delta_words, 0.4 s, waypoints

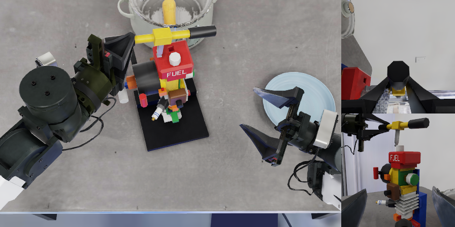R 159 608 282, -89 -21 40, 40 2 92, 79. L -69 473 341, 50 10 86, 12 -99 5, 19. Camera 878, 0 91 41, 100 0 0

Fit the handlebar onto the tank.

R right 0 open 1 L right 12 down 13 away 21 tipaway 3 cw 1 tipright 8 close 19
